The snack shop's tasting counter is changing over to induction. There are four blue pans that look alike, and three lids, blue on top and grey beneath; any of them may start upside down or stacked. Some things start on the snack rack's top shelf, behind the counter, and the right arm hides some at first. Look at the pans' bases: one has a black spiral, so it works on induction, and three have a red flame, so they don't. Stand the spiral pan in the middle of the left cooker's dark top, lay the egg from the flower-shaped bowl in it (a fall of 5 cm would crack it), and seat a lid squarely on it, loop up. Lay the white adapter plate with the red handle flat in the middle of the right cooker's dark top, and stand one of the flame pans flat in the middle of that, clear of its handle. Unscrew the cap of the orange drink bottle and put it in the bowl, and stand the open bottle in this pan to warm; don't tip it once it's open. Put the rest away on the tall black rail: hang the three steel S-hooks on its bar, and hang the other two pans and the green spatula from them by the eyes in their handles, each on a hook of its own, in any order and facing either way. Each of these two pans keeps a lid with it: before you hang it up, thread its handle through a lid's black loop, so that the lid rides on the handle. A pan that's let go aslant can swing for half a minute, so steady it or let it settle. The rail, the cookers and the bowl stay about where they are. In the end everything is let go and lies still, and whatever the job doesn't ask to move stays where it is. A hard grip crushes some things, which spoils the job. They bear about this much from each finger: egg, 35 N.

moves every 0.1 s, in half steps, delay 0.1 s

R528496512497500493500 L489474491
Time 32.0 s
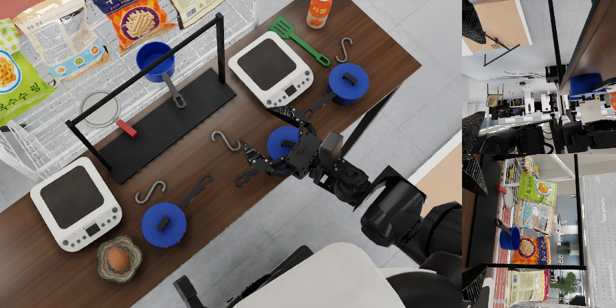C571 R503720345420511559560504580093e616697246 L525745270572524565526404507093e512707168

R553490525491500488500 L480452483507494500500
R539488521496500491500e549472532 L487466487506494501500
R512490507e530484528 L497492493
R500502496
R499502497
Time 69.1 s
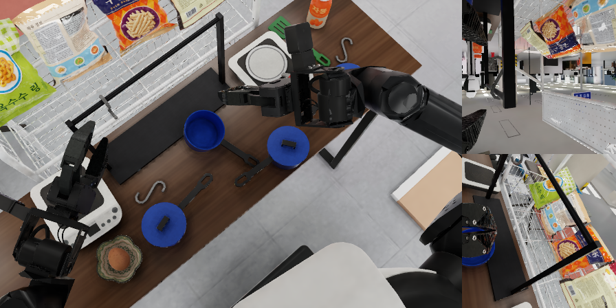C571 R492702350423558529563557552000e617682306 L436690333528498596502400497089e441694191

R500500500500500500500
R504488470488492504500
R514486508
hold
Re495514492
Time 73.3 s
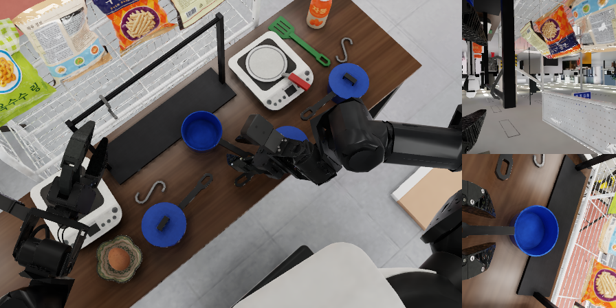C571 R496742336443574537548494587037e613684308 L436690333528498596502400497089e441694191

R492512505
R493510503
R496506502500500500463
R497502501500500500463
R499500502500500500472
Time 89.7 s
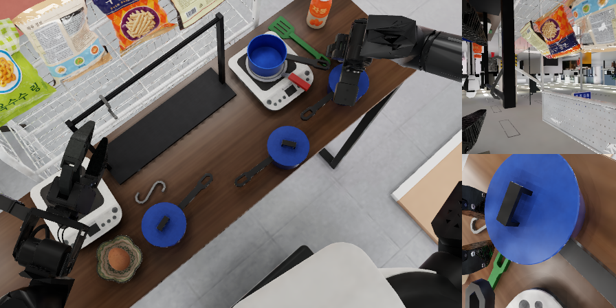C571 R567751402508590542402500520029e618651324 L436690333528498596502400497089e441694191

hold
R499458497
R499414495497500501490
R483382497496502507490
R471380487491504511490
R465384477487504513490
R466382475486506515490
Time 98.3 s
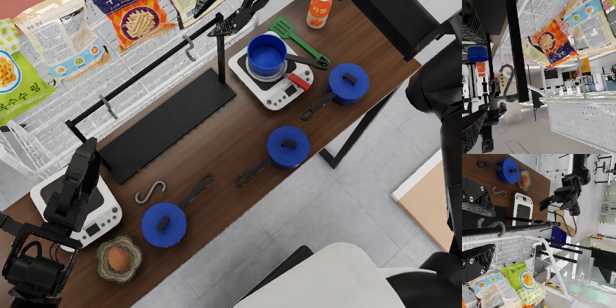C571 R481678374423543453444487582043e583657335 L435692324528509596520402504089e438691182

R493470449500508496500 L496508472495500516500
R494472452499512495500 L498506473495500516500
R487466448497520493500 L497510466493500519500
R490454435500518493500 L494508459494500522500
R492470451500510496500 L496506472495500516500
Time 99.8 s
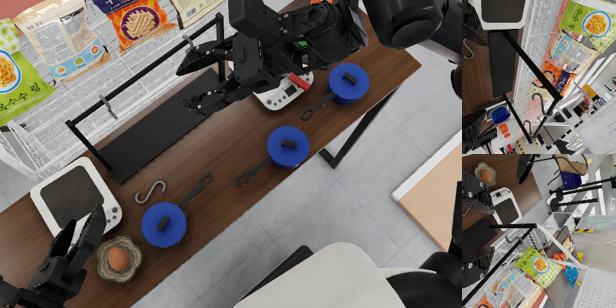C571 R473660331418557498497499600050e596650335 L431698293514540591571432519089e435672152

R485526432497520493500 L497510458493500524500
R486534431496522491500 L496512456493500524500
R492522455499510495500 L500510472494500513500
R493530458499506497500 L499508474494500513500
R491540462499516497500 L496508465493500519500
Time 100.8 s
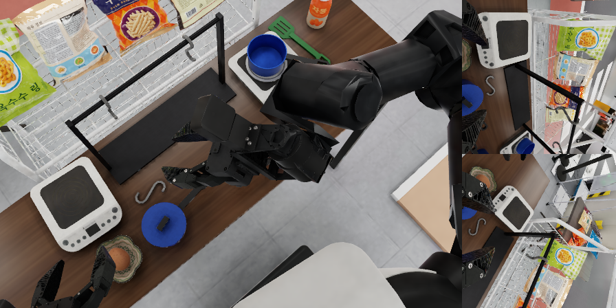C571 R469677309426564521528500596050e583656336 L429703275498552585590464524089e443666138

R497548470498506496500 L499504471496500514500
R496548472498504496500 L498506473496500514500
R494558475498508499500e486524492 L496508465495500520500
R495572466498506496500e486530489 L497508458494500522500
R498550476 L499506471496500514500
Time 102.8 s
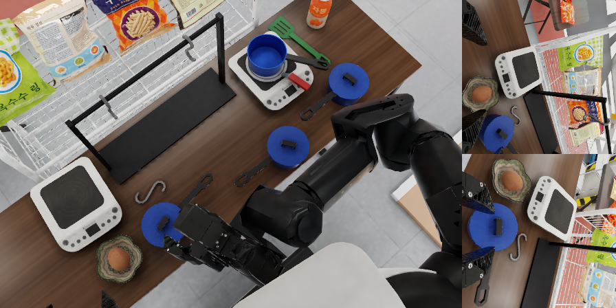C571 R466727289439571536551501586050e570685320 L427706257479557579597500526089e461669127

R496512495500502500500 Le496486495
R497514493
R496514491500502500500
R496510495
R498504496
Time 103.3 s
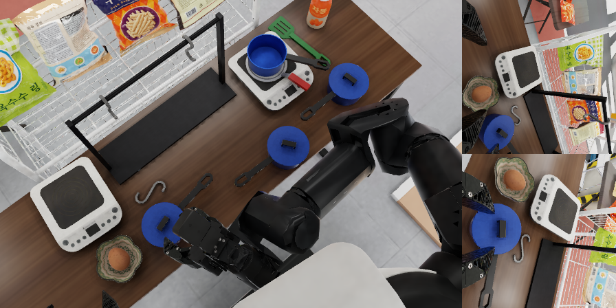C571 R465730288440571537552500585050e569686319 L427706257479557579597500525089e461668126

hold
hold
hold
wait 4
R489512507
R479524511
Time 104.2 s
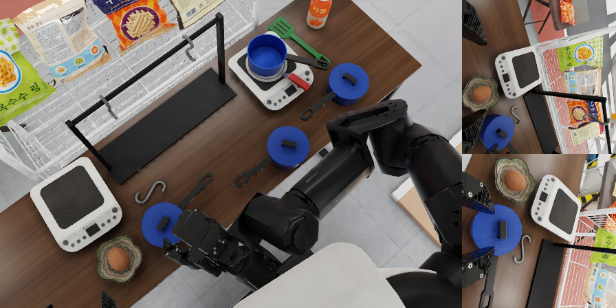C571 R465730288440571537552501585050e569687319 L427706257479557579597500526089e461668126

R480526514
R489514507
R491510506
R489510507
R490512508
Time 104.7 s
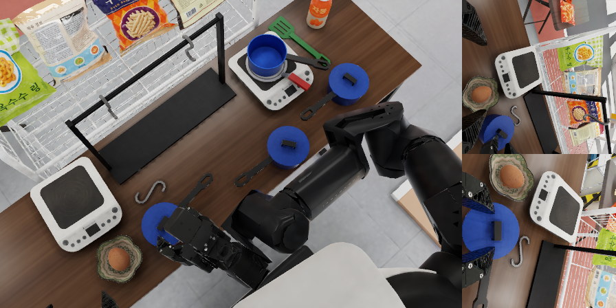C571 R461735290440571537552501585050e568687318 L427706257479557579597500526089e461668126

R490510508
R490510505
R490508505
R490508505
R495504504500500500460
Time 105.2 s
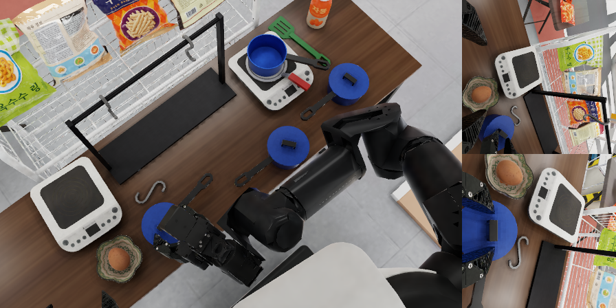C571 R459738291440571537552500585050e567688318 L427706257479557579597500526089e461668126

R499500502500500500460
R499498502500500500460
R499498502500500500470
R499498502500500500469
R500500500500500500469
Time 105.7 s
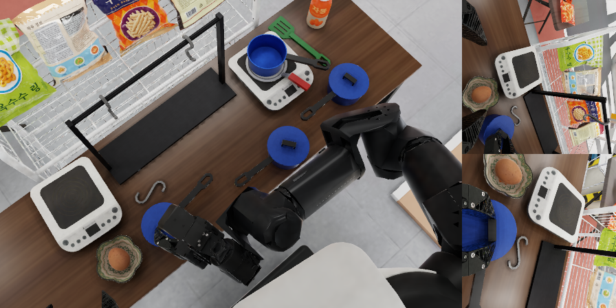C571 R458738292440571537552500585032e566687318 L427706257479557579597500526089e459667127

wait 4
R502470501497502501490 L506506513490506501473
R505440503 L513514524480512502473
R502426508498500503490 L515512530480514502477
R520440517485504505490 L516518531477514503466
R538448526475508506490 L519522535473516502474
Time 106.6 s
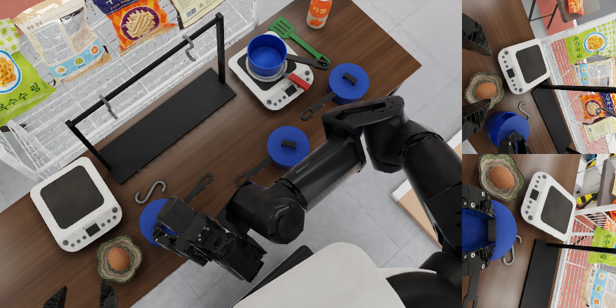C571 R460728292440572534553504584032e567684320 L430709262484567573598503519061e444658135

R530462523481506505490 L513516524480514502481
R533464520477506507490 L512518523477514503479
R546462525470508507490 L521524531471518501484
R532472524481508505490 L509516520479512504489
R530470520480506506490 L512520519480512502493
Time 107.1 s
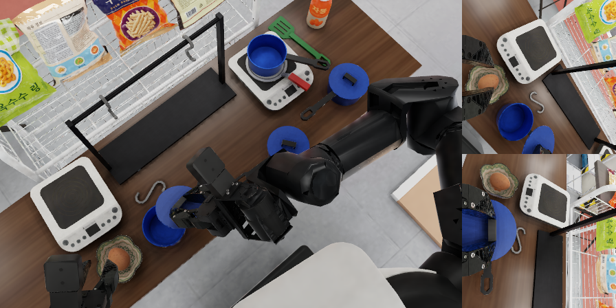C571 R469719299438576522558525577032e584677326 L434713270492581559600507504028e423627158

R543466521470506507490 L519524530474516501500
R534474530484508504490 L512514526480512502500
R531472519482508506490 L513518524480512502500
R544466520470508507490 L519524530473516502500
R532474529482508503490 L513514524483512501500
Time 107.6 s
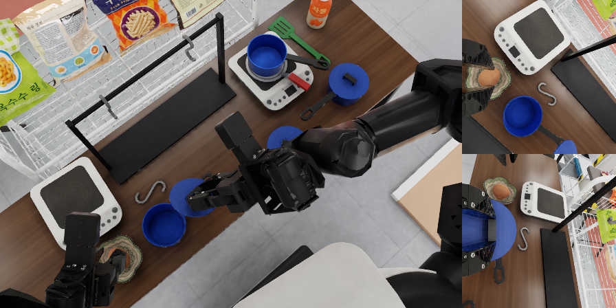C571 R478712303435576508560545566032e600667327 L438718276497591542599507491023e421611183

R531472526484506504490 L513514524481512500500
R543464521470506507490 L517522529471516501500
R535476528484508504490 L513512529482512503500
R532478524484508504490 L513516524481512500500
R543466521471508506490 L518522527472516500500
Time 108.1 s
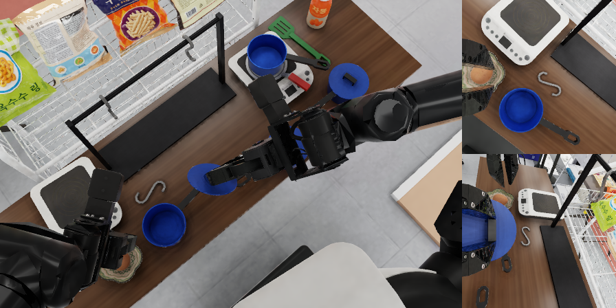C571 R487705308432573497561560552032e616651325 L441722283500597524598505479023e426605209

R534476530483506501490 L513512529482512503500
R533478527482506503490 L511516525482512503500
R544466524470508507490 L516522528471516501500
R534478532485508502490 L514514527483512501500
R533478527482508503490 L511516528483510501500
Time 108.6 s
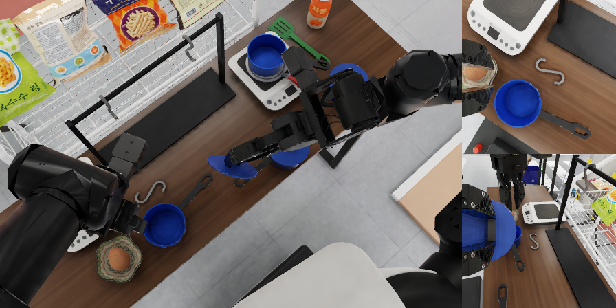C571 R497697314428567485561572533032e626635319 L446727290501600503594500466023e437607232

R544466524470508507490 L513520529473514502500e553556583
R534480532483508501490 L515516525482512503500e530554555
R533480527482508503490 L518518527482510499500
R544466524471508506490 L515520533474514501500
R534480532483508501490 L521520527483512501500
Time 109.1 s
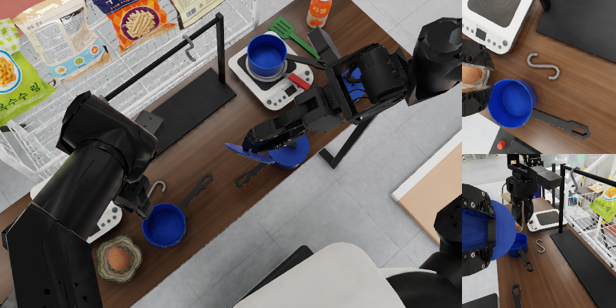C571 R505689318423559475558580513032e630625314 L448730296498599484589494456023e446619247

R532478529481508505490 L518514513492502498500e500576512
R544464524468508506490 L515508507e500532504
R535480531480508502490e446372505
R532486524480506498490e384330518
R538478514468504502490
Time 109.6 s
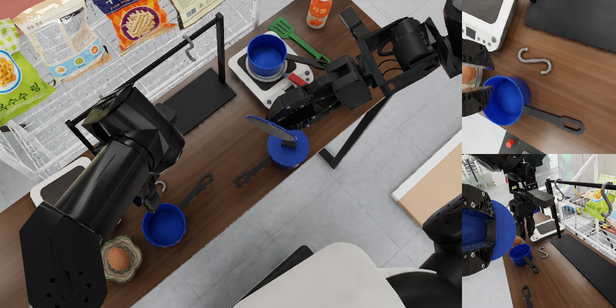C571 R514681326418549471553585492032e625608312 L451732299498598479588492453023e448632250

R513500510468506499490e364420539 L496500500
R477512503471508501490e348442543
R465524481485500498490
R472530481496500495490
R471516482e413478506
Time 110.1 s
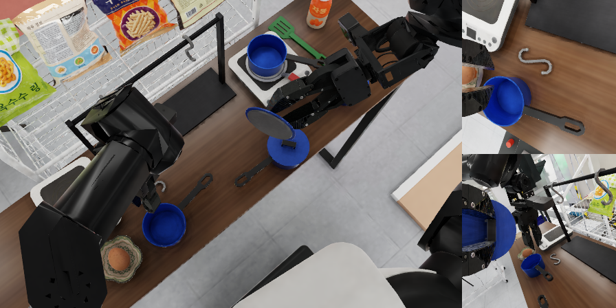C571 R512681327415540465550582473032e594589319 L450732299498598478588492453023e448632250

R477516484
R484516488
R487512490
R487508490
R487508490
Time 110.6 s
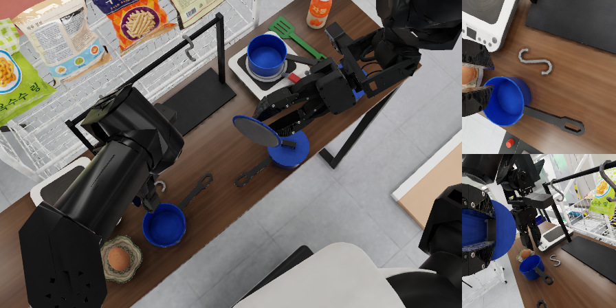C571 R507683324415540465550582473032e577585319 L450732299498598478588492453023e448632250

R489510491
R490510494
R495508497
R501506498e495504501
hold
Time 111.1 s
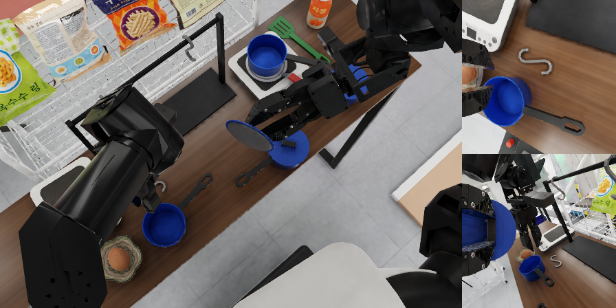C571 R504685323416540465550582473032e565585318 L450732299498598478588492453023e448633250

hold
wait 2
L500518496
L500534493
L502538492
L504520498
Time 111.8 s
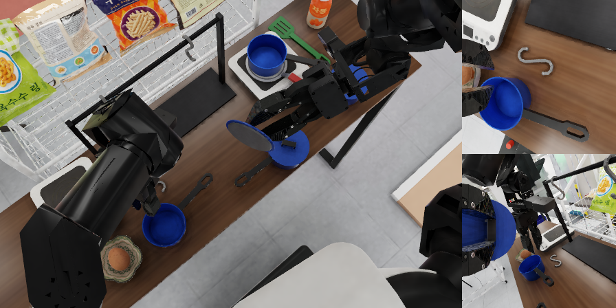C571 R504685323415540465551582473032e566585318 L450737298497598478588492453023e447635250

L503516499
L503516499
L502518497
L503514499e505500503
L503514499e507500504
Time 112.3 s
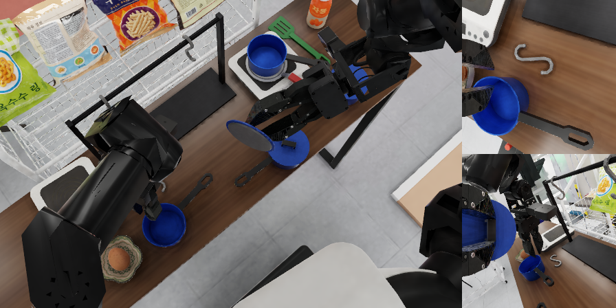C571 R504685323415540465551582473032e566585318 L450741296498598478588491454023e447638250

L497512501
L500512500
L503510499
L503504502500500500477
L502502504500500500477
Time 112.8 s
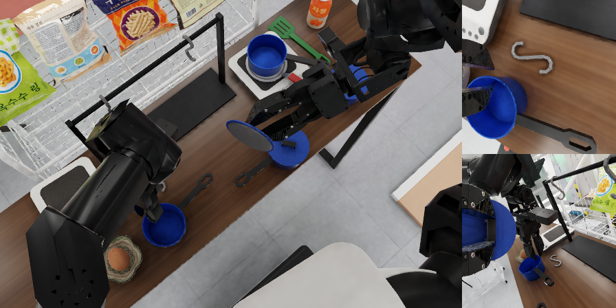C571 R504685323415540465551582473032e566585318 L450744296498598478588492454019e447639250

L503500502500500500485
hold
hold
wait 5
R497500489493492503490 L500470500
R496498479488484504490 L500440500
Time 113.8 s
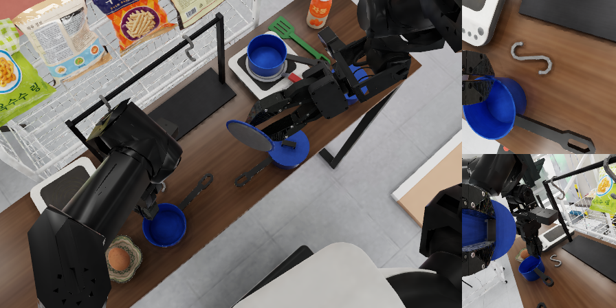C571 R504685322416540464551582472032e565586319 L450744296498597478588491454003e447638250

R492498479486484503490 L494426506
R489496475485482505490e480536525 L491432511518504501499
R491496469481478507490e478546529 L492436514531508502499
R489500468480476506490 L493448515537506501498e432466431
R488498469480476506490 L500466516537508501499e442470430
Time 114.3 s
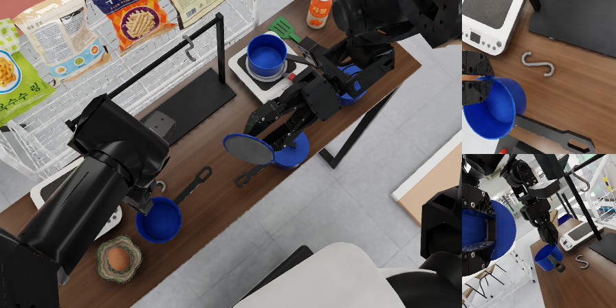C571 R503684315422529445552580469032e564595325 L449728298496600492586500450003e438631241

R489498468480476506490 L491474511536508503499
R488498469480476506490 L493476512537508501499
R469512474484482507490 L497476512537508501499
R450524482490488505490 L496478511535508500499e461490425
R468520488495492501490 L497488505522504499499e479484454
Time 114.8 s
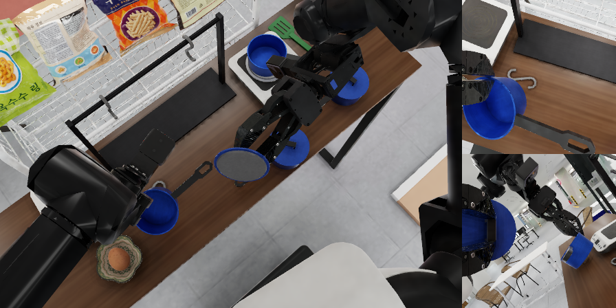C571 R498685308433515427554577466032e560608332 L449722302495596527582519446003e424629223

R489506496 L488486504521504503499
L493480512531508502499
L492478509536508503499
Re487498494 L493480508536508503499
Re484496495 L495482509536508503499
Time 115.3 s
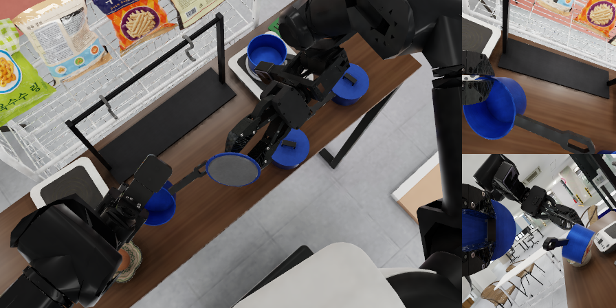C571 R496687307434513426554577466032e556612332 L447717305495585552578536449003e418630207

L493482508536508503499
L497492501519504500499
L496494500516502500499
L495484509524506503499
L493490503522504502499
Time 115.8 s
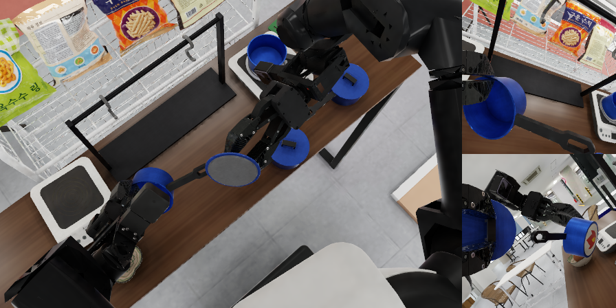C571 R496687307435514426554577466032e555612332 L447713308498569572575549455003e416636192

L496490502521504501499
L495488504522506502498
L493490503522504502499
L496496500513502501499
hold
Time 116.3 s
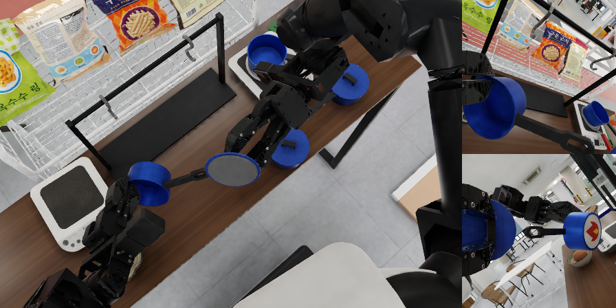C571 R496687307435514425554577466032e555612332 L446710309500554584572558462003e416640182

hold
hold
hold
R489518503
R475534506499500502490
R466534505
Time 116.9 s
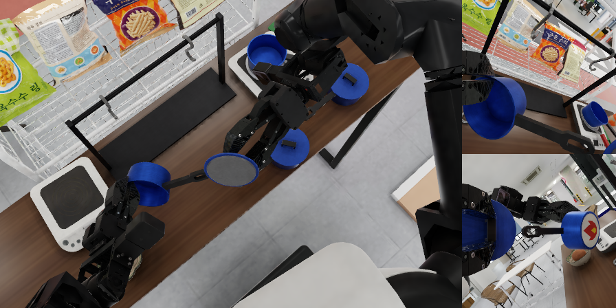C571 R494689307435513425554577466032e553614332 L445710309500553585572559463003e416641181

R464528506
R467522504
R471518499
R470518496
R466520494e485530498
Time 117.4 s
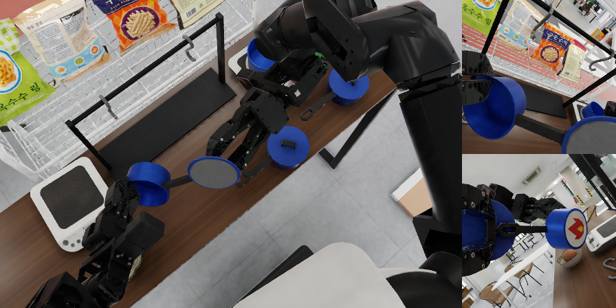C571 R486695308435513425554577466032e546622331 L445710309500553585572559463003e416641181

R456526492e479540497
R445530490
R444532487
R454528491
R463522496
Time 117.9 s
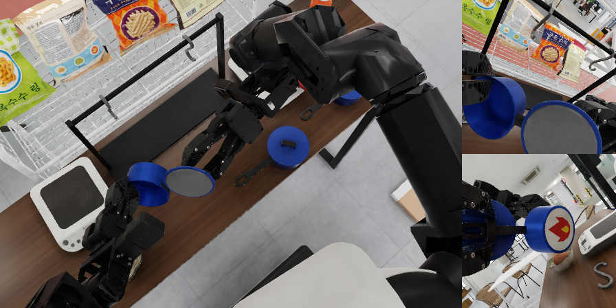C571 R474702305435513425554577466032e538632329 L445710309500553585572559463003e416641181

R479512499
R482510499
R479510499
R480512498e496528495
R484510500e501524498
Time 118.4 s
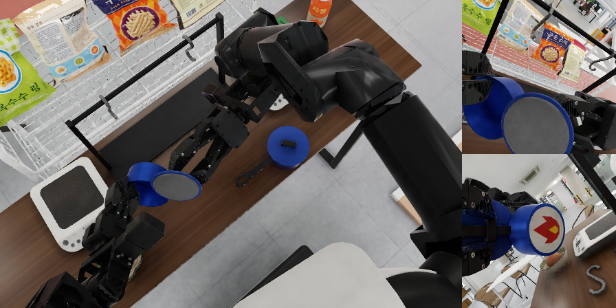C571 R468706304435513425554577467032e534638326 L445710309500553585572559463003e416641181

R486506501
R488506500
R488508497
R487508499
R491504499
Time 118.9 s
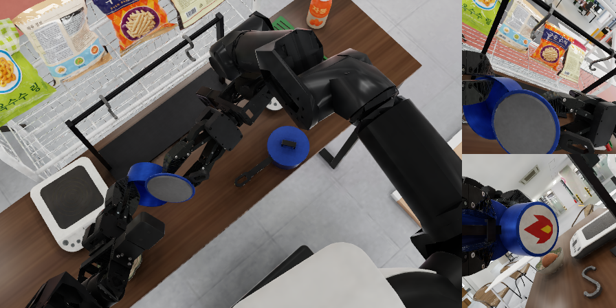C571 R465708304435513425554577466032e533642325 L445710309500553585572559463003e416641181

R496500500
hold
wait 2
R499500502500500500519
R499500502500500500519
R500500500500500500517
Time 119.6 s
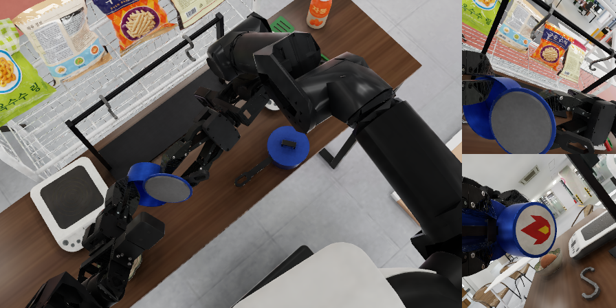C571 R464709304435513425554577466037e532644325 L445710309500553585572559463003e416641181

R500500500500500500509
hold
hold
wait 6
R520498521503500499500
R541494544507500500500
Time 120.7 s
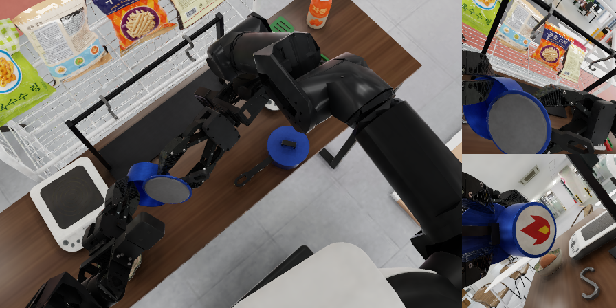C571 R465709304435513425554577467049e533643325 L445710309500553585572559463003e416641181

R548490559509502501500
R526492534
R520500521516504500500
R529506522531504500500
R541508532537504497496
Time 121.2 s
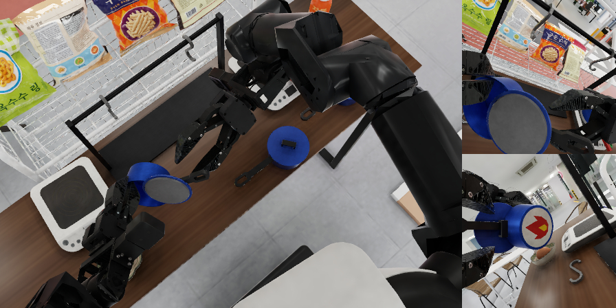C571 R473709313434522428554581477049e540636329 L445710309500553585572559463003e416641181

R537508524537504497500
R536508522537504497495e548402501
R537508520537504497500e560410501
R531502519538506499495 L498510508506490490499
R530502516536504498500 L494520513512478479499
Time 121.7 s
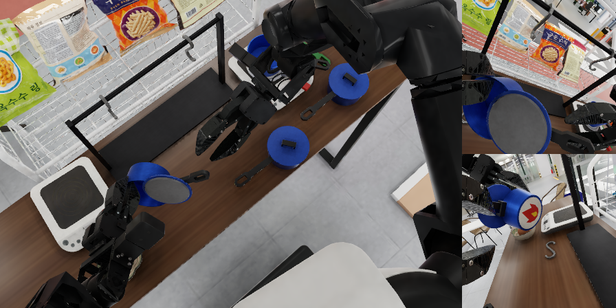C571 R482713320434548443556583506045e549611330 L445709310500552586573559465003e416642181

R537506520535506496500e559434487 L495534509511474474498
R539510521536508494500e572442490 L498532511511474474498
R535504519534510497500 L497530512512474477499
R536506517534510495500 L498532511512476477498
R542510519534512490500 L497532510511476474499
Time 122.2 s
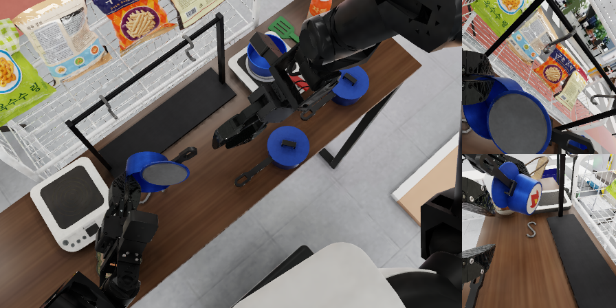C571 R491715327433567468560574530042e562595325 L443714314488541590589544491003e417651184

R544512520534512490500e572472490 L497532510511476474499
R546512521532516489500e587486499 L498530511513474475499
R537508520528518492500 L498532511513474475499
R541510518528518489500 L500534512513476475498
R548514522527520486500e547504503 L497532512512476477499
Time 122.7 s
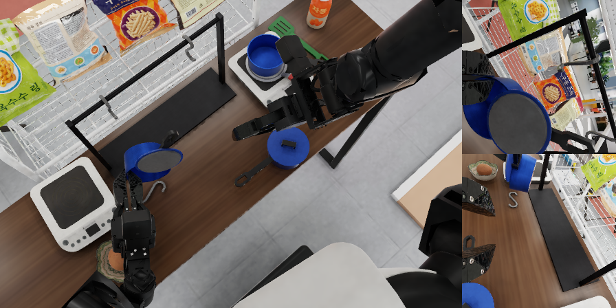C571 R502719335438579500572556542042e574588322 L441720317475533591596522518003e420662188

R549514520524522487500e559520515 L498532511512476477499
R541510520522526490500 L498530511513474475499
R544514517520528486500 L498532511511474474499
R545518515517528484500e517542529 L500530512513476475499
R544518517514530485500e525556536 L499530513514476476499
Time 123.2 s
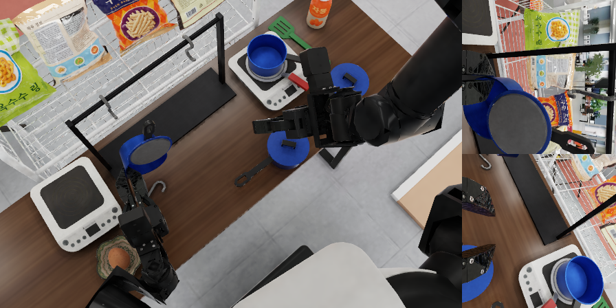C571 R514722343454583533587535534042e579592324 L439726320460529587591497542003e425674194

R542516519512532488500 L498532511513474475498
R540516515510532487500 L500530512513474475498
R542518516507534488500e498568534 L499528513513476475499
R537516516506534490500e508574533 L502522508507486485499
R541516518504536489500 L502510501
